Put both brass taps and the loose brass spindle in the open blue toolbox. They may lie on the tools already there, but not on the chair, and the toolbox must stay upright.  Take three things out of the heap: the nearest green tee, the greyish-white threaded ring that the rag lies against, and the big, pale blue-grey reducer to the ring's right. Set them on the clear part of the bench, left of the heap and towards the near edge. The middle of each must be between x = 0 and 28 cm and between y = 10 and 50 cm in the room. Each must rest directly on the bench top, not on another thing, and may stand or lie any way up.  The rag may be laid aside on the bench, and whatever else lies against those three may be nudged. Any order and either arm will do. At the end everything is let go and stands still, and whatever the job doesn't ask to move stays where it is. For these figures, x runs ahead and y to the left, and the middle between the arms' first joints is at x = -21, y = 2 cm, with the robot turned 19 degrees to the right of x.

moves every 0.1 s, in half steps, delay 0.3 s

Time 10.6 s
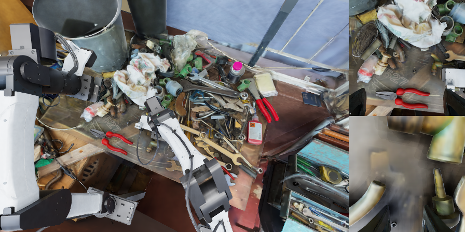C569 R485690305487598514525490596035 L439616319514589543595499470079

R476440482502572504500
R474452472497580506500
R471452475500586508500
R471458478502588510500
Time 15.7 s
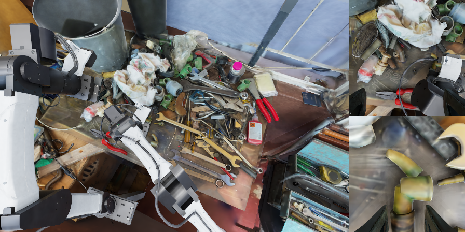C569 R467689312516589543592502461039 L439616319514589543595499470079

R494516494
R496516493
R496516493
R497512494
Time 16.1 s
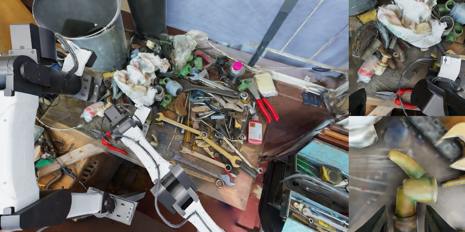C569 R466689313515589543592503461039 L439616319514589543595499470079

R497504497
R499504499
R501504499
R501504499
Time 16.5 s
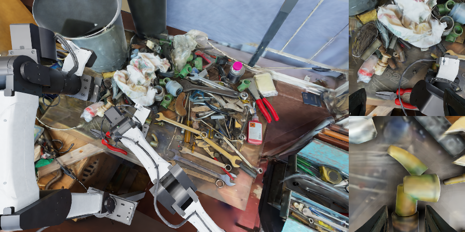C569 R466690312515589543592503461039 L439616319514589543595499470079

R501504499
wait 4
R500500500500500500461
R500500500500500500461
R500500500500500500477
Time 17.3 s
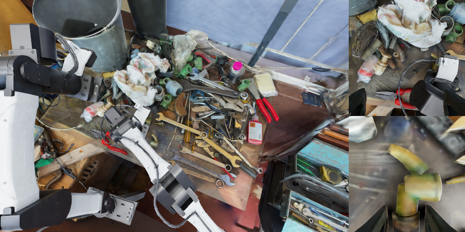C569 R466690312515589543592503461039 L439616319514589543595499470079

R500500500500500500477
R500500500500500500477
R498482490
R494464480
R491426461
R487388444500496500490
R521358426 L513512507499510504500
R556332424504496507490 L523524514499518507500
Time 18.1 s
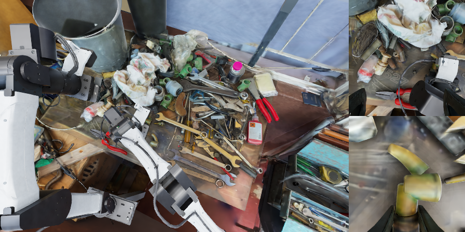C569 R465690311516589543592501462024 L439616319514589543595499470079

R608342440510506512490 L549550527496538516500
R631366464516512515490 L569572541492554523500
R647404480516520515490 L588590556491568530500
R651434484514522511490 L593600562492576534500
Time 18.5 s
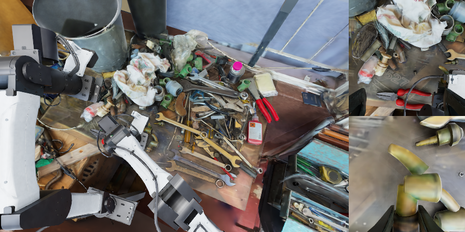C569 R475676294519591537593494465024 L443620321515590540592502461079

R645442481514522511490 L595602563495580534500
R641438477516522512490 L596598561495582534500
R640430478519526512490 L598594566497584533500
R644430477517528511490 L602584570499586533500
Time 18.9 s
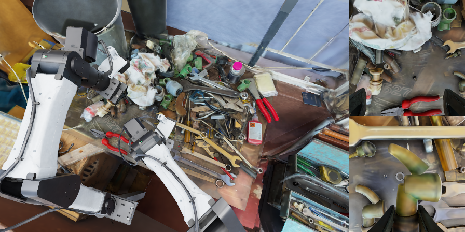C569 R499671288524591534589494454024 L456634328515594530574509433079

R645436473517532508490 L596568564501580528500
R648444467514536505490 L590558556499574527500
R649450463513540504490 L566542532496556521500
R650454458511542503490 L544532515493542519500
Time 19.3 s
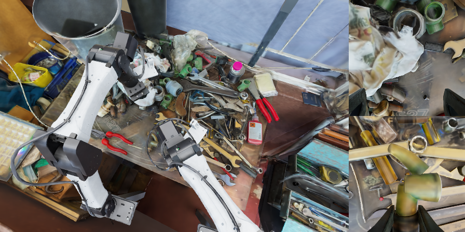C569 R524666282527591533580498440024 L472651340511597521538515409079

R653460450510544501490 L518518490490526513500
R653464444510546501490 L507508484492516509500
R649468440510548501490 L500506480493508507500
R646470437508548500490 L502504483494506506500
